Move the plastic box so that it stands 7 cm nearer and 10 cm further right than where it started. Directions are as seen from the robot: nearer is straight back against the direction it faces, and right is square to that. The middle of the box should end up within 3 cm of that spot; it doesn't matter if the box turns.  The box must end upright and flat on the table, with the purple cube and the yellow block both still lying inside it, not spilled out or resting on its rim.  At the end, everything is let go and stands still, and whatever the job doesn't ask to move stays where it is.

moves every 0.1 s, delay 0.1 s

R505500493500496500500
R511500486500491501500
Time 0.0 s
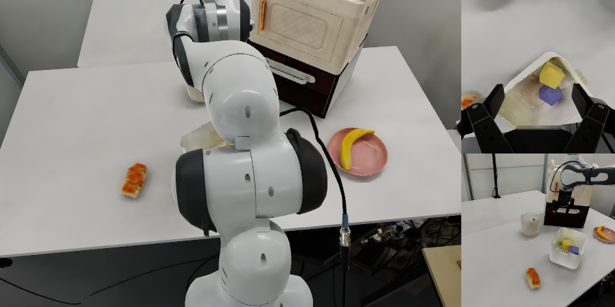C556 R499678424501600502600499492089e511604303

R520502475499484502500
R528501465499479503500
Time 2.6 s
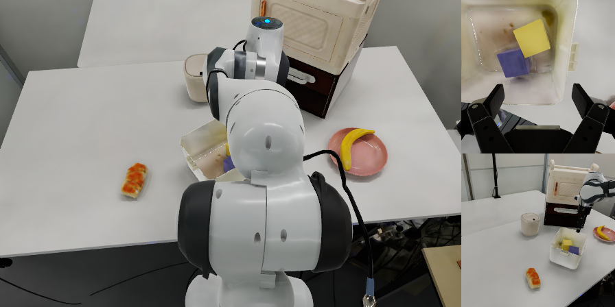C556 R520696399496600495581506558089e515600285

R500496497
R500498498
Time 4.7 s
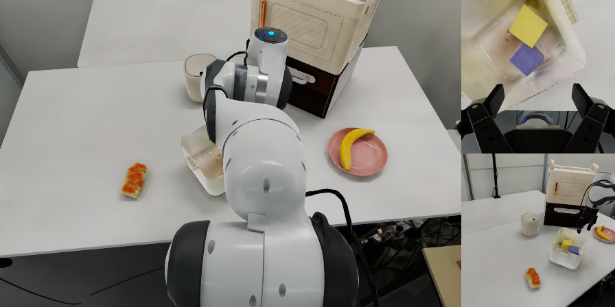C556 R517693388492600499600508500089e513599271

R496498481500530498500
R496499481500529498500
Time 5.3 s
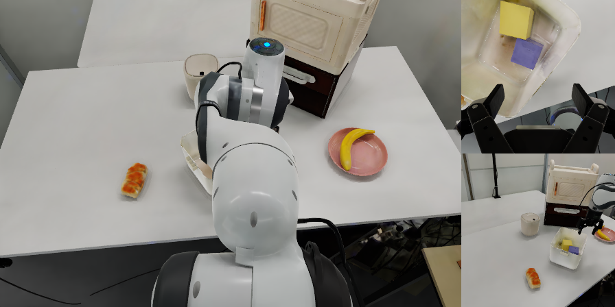C556 R515692380492600502592508461089e510601262

R497502482500529498500
R498501486500522498500
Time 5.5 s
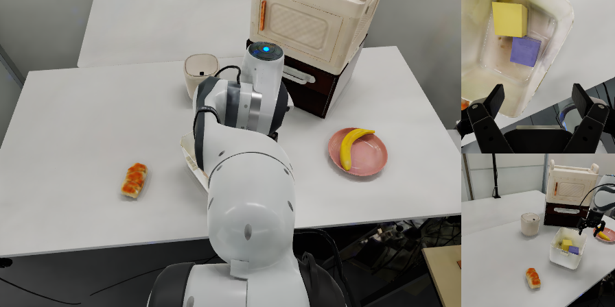C556 R515693378492600502586508449089e509601259

R498502487500520498500
R498502488500519499500
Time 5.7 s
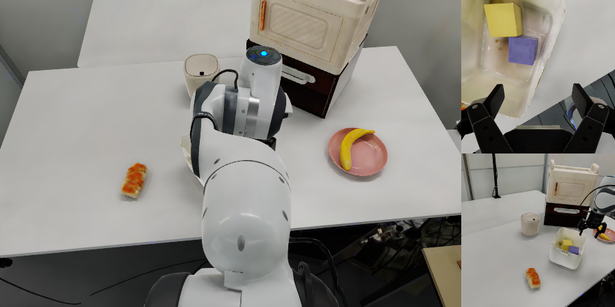C556 R514693376493600503580508441089e508602256

R499502489500519499500
R499501491500515498500
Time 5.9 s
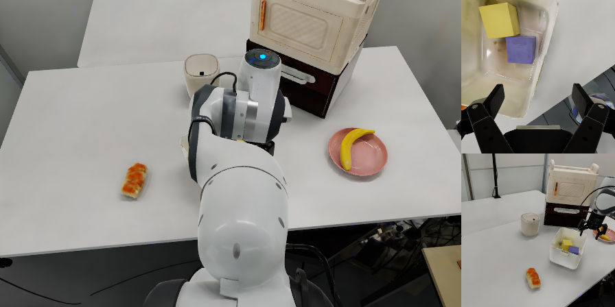C556 R514693375493600504575508434089e507602255

R499501491500515498500
R499502491500516498500
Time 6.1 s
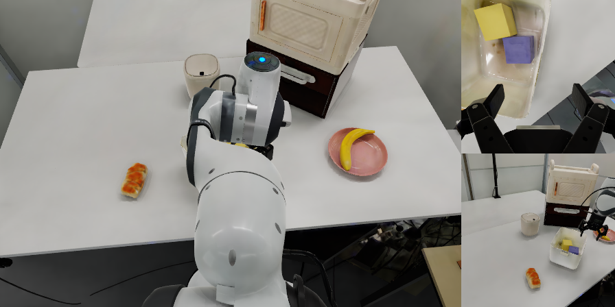C556 R514694373493600504571508430089e506603253

R499503491500516499500
R500502493500512499500
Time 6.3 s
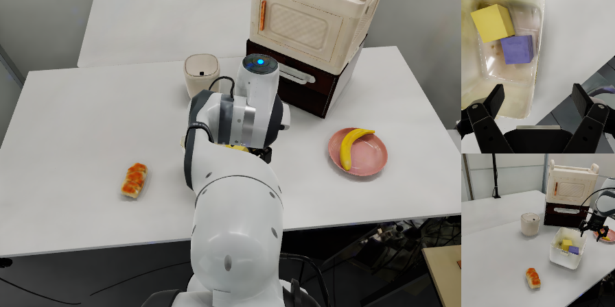C556 R513694372494600504566508425089e505603252

R500500495500508499500
R500499497500506498500
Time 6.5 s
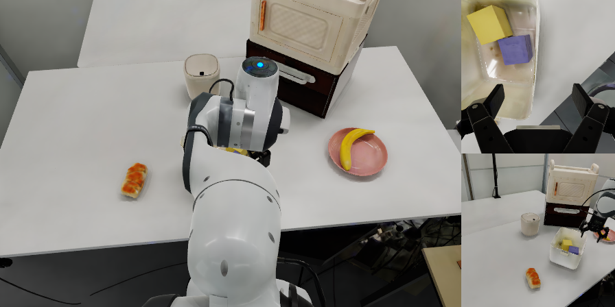C556 R513695371494600505563508422089e504604251

R500499498500505498500
R500499499500504498500
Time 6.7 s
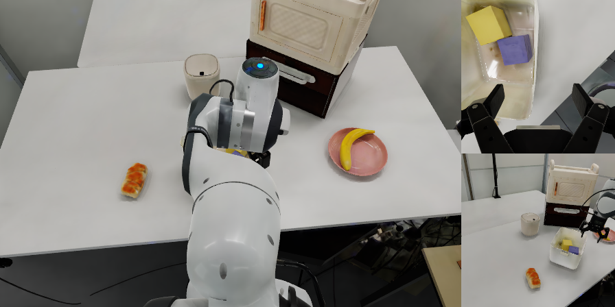C556 R513695371494600505562508422089e504604251

R500499499500504498500
R501499499500503499500
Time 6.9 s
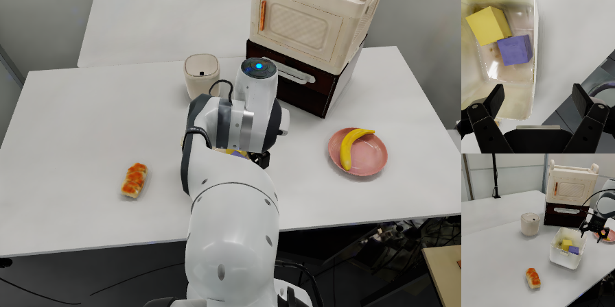C556 R513695371494600505561508421089e504604250

hold
hold
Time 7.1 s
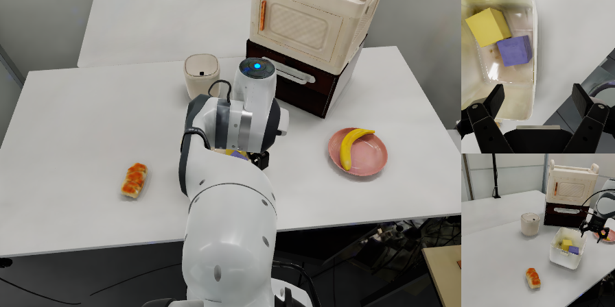C556 R513695371495600506559507420089e503604250

hold
hold
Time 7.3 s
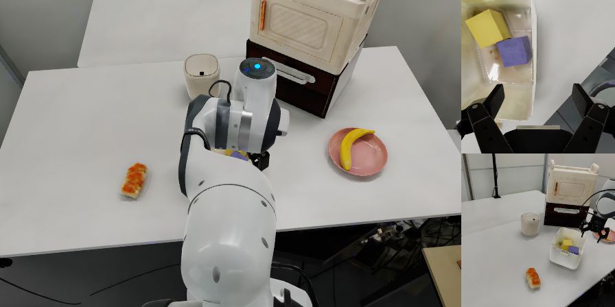C556 R513694371495600506559507419089e503604250

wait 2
R499511500499499500474
R498521501499499500474
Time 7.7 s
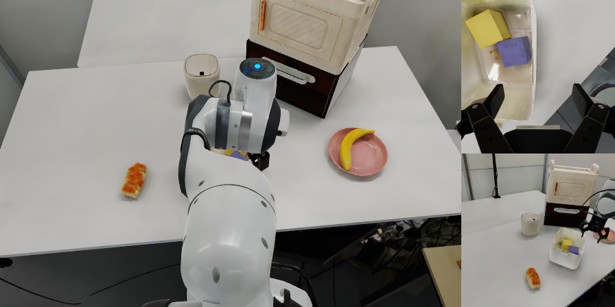C556 R513695371495600506559507419089e503604250

R498529502499499500474
R498532504500500500491
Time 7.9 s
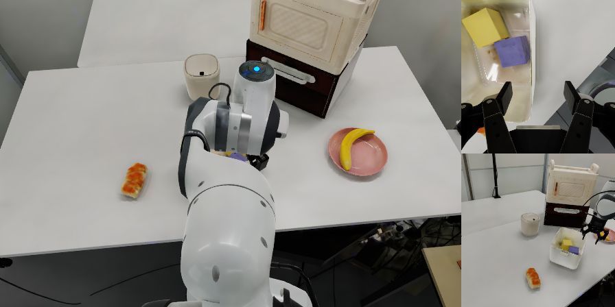C556 R513697370496600505559507420067e503604250

R498530505
R498526505
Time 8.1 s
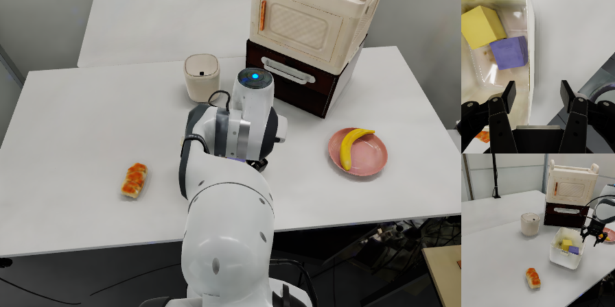C556 R513701370496600505559507420063e503604251

R498519505
R497515505
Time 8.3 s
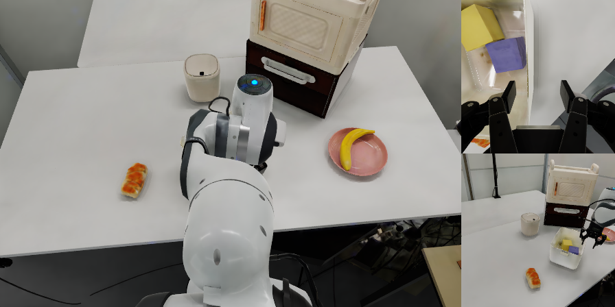C556 R513705370496600506559507419063e503603252

R497513506
R497512506
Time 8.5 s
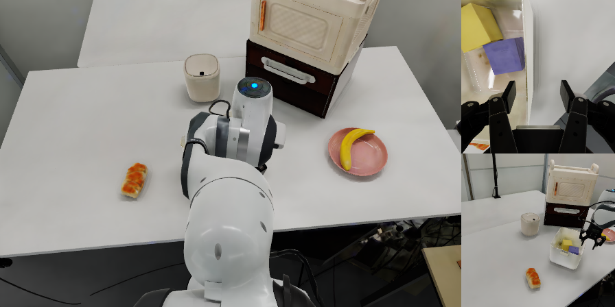C556 R513707370496600506559507419063e503603253

R497513505
R497513505
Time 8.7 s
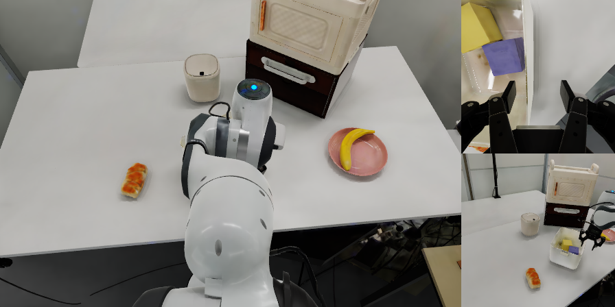C556 R513708371496600506559507419063e503603254

R497513505
R497510505499499501460
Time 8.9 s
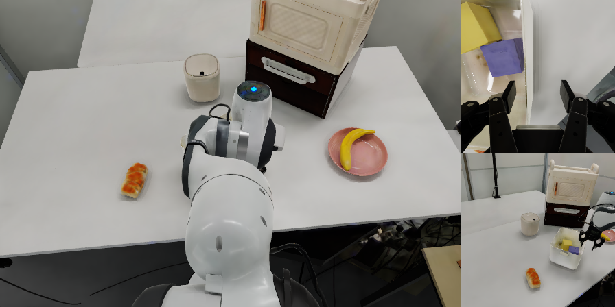C556 R513709371496600506559507419063e503603255

R497507505499499501460
R497504505499499501460
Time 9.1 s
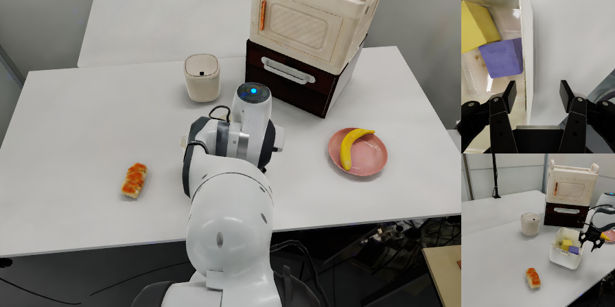C556 R513711371496600505559507419053e504603255

R497503505500499501460
R497503504500499501472
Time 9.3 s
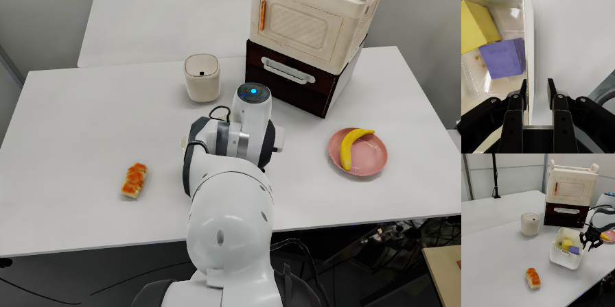C556 R513711371496600505559507419025e504602256

R497503504500499501478
R498502503499499501491
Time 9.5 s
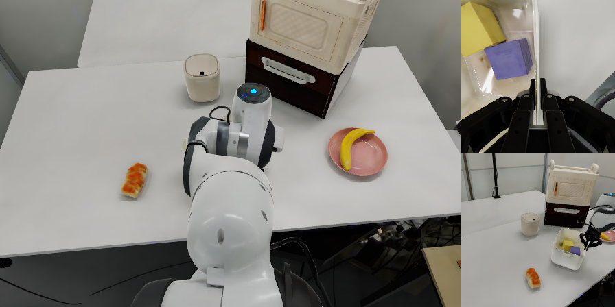C556 R513711371496600506559507419006e504602256

R498502502
R498502502
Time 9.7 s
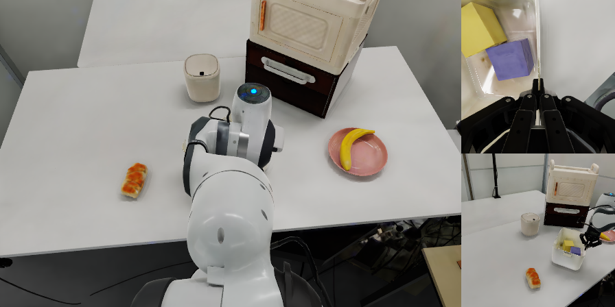C556 R513711371496600506559507419003e504602256

R498502502
R498502502
R498502501
R498502501
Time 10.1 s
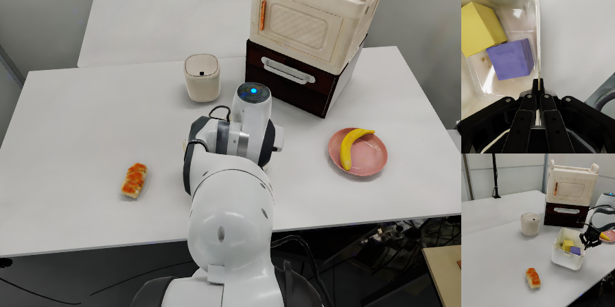C556 R513711372496600506559507419003e504602257

R498502500
R499502500
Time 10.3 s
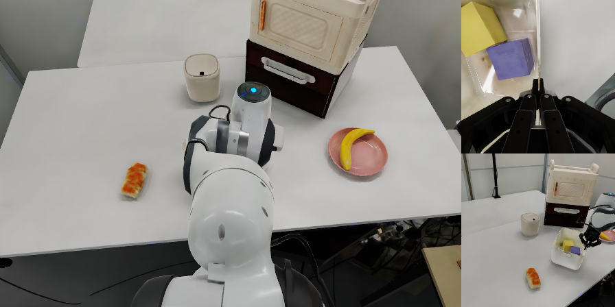C556 R513711372496600506559507419003e504602257

R499502499
R499502499
R499502499
R499502499
R499502499
R499502499
R499502499
R500496498
R501490498
R507485494
R513479491
R524478484
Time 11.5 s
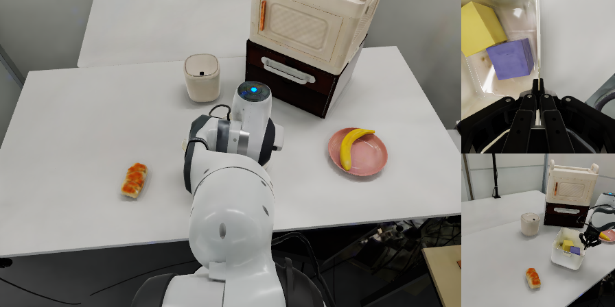C556 R513711372495600505559507419003e504602257

R533477479
R542479474
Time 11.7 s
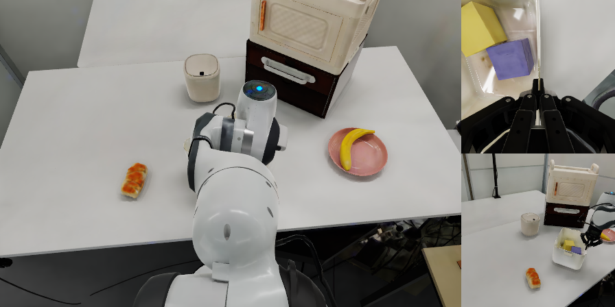C556 R515710371494600504559507419003e505602257

R547481471502499497497
R538484475502499497497
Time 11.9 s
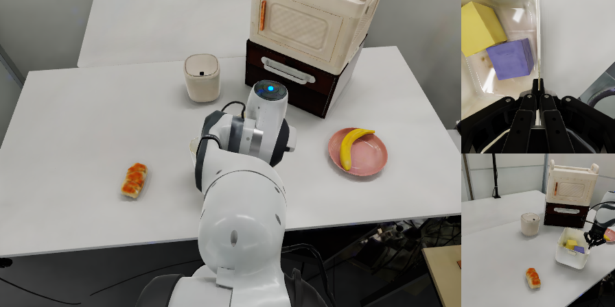C556 R520709369493600503559507419003e505602255

R534487474502499497497
R529489476502499497497
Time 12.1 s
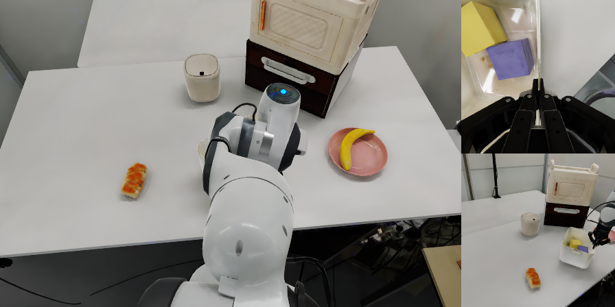C556 R526709366493600503558507419003e505603253

R527490477502499497497
R525492479502499497497
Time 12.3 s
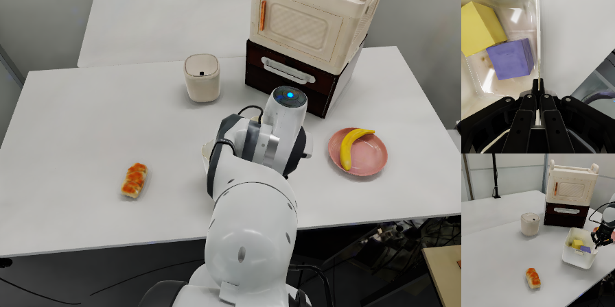C556 R529709364493600503559507419003e504603252

R523493481502499497497
R520493483502499497497
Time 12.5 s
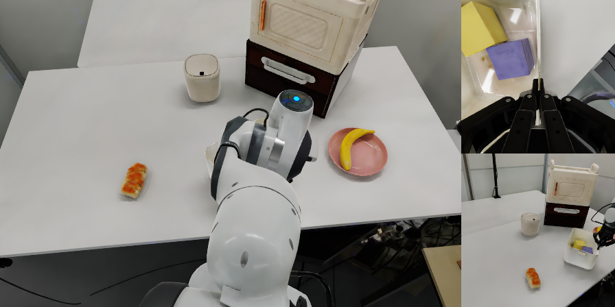C556 R532710362493600503559507419003e504604251

R517492486502499497497
R515494487502500497497
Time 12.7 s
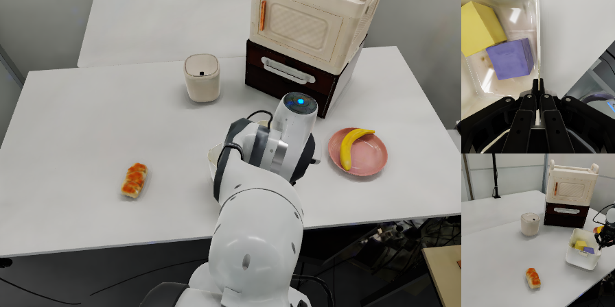C556 R533710361493600503559507419003e504604251

R514496488502500497497
R513497489502500497497
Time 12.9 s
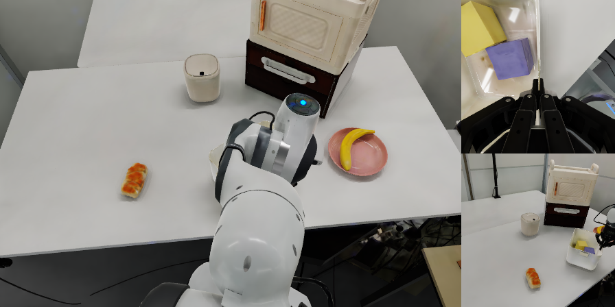C556 R534710360492600503559507419003e504604251

R512499489502499496497
R512500490502499496497
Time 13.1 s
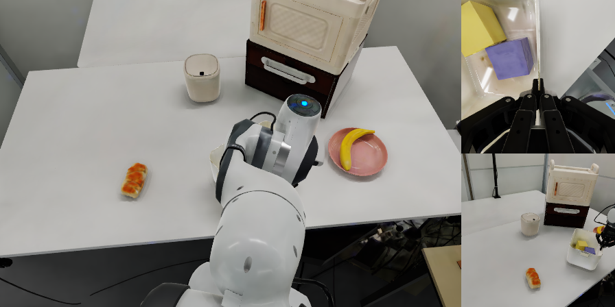C556 R534711360492600503559507419003e504604250

R511501491502499496497
R511501491502500497497
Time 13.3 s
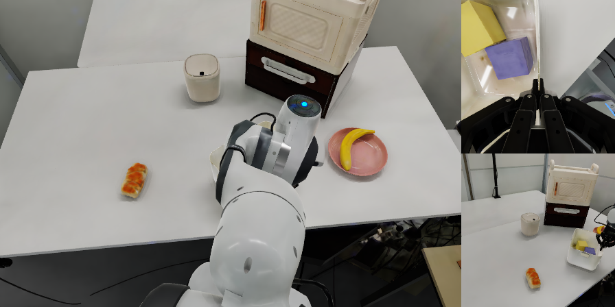C556 R535711360493600503559507419003e504604250

R511500492502500497497
R510500492502500497497
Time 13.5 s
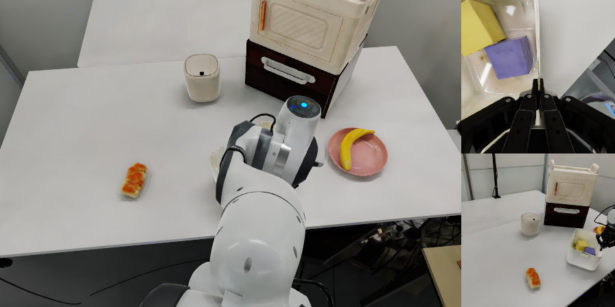C556 R535711360493600503559507419003e504604250

R510500492502500497497
R510500492502500497497
R510500492502500497497
R509500492502500497497
R507499493
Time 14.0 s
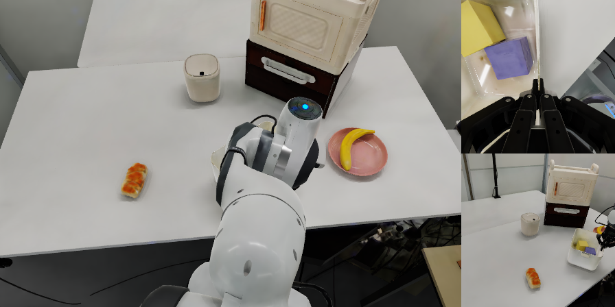C556 R536711359493600504558508419003e504604249

R505499494
R504499495
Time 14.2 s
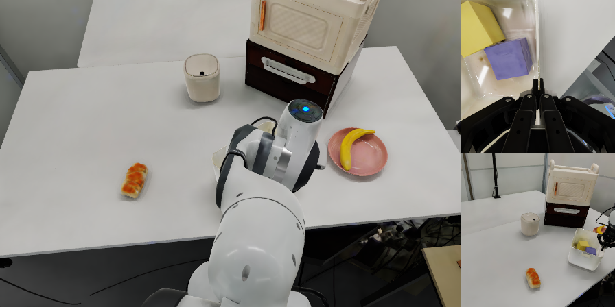C556 R537711359494600505558508419003e503605248

R502499497
hold
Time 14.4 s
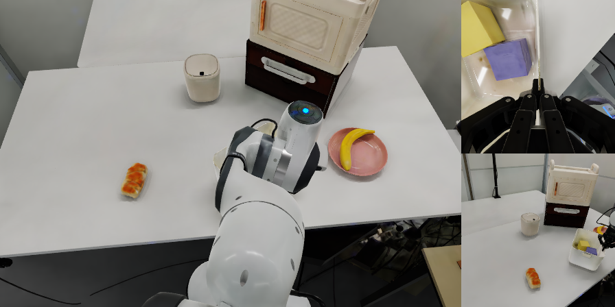C556 R537711358495600505559507419003e502605247

hold
hold
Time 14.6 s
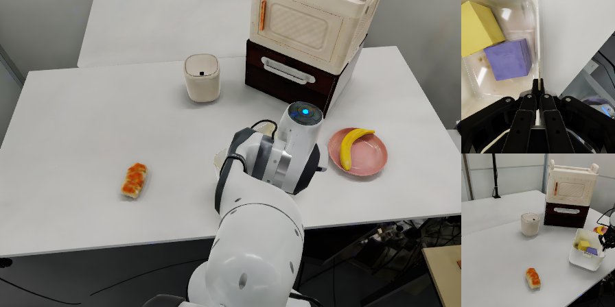C556 R538711357496600506559507419003e502606247

hold
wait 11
R499499501499500500540
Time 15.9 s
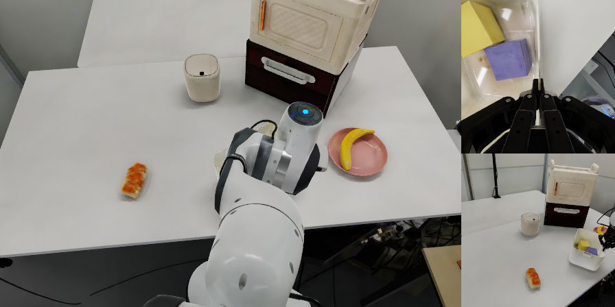C556 R538711357496600506559507420003e502606247

R499499501499500500540
R499496501499500500540
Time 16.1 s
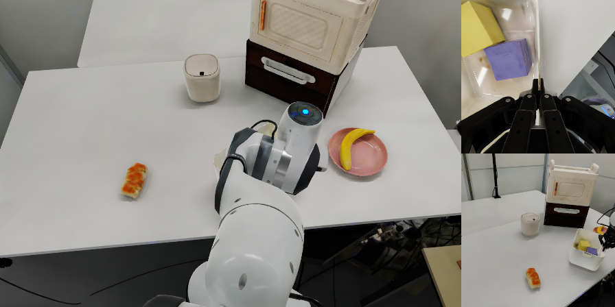C556 R538711357496600506559507420010e502606247

R499493500499500500540
R499480499499500500540
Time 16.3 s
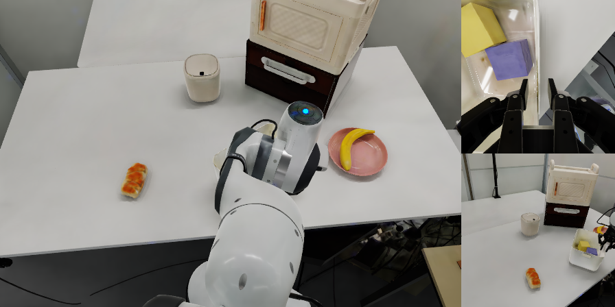C556 R538711358496600506559507420037e502606247

R500468498499500500540
R500452496500500500533
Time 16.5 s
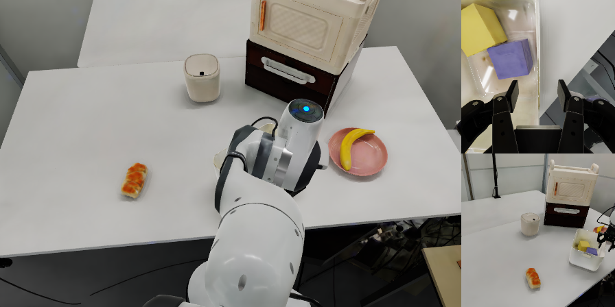C556 R538709358495600505559507420063e502606247

R500440494500500500520
R488439493500500500507
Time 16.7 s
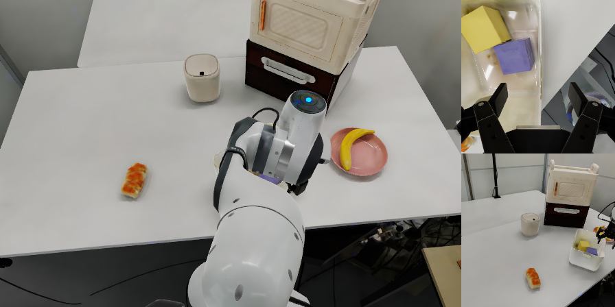C556 R537702358495600505559507420086e502606245

R477442493
R464457495
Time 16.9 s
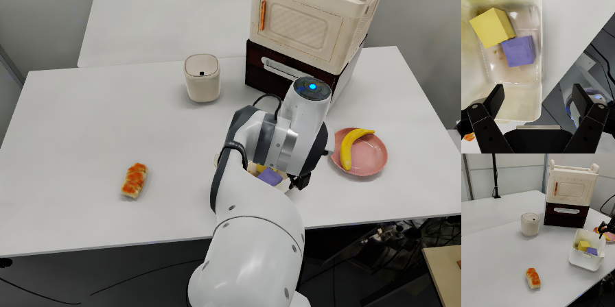C556 R537693357495600505560507420089e501608242

R453471497
R453483498
